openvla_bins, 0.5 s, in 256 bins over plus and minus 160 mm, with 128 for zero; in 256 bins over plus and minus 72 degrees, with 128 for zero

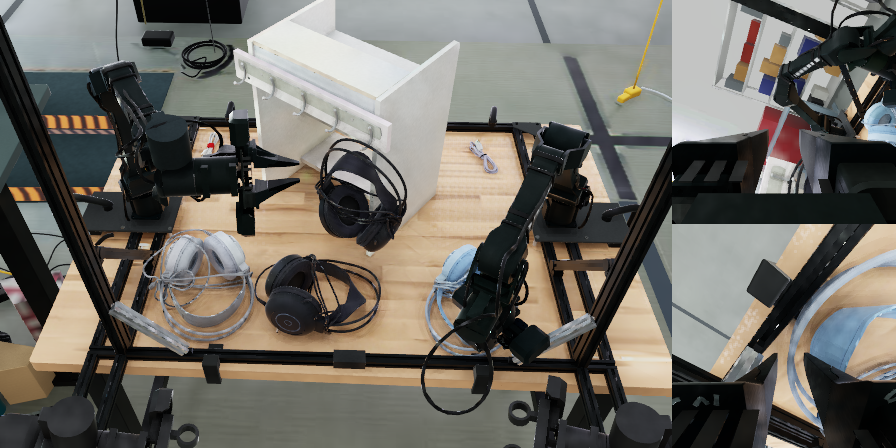R 306 215 1182, 22 66 72, -57 -51 65, 24. L -67 -79 971, 99 -6 11, 0 90 43, 24. Camera 1042, 0 -70 -71

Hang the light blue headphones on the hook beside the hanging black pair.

130 134 135 128 129 128 35 128 128 128 128 128 128 73
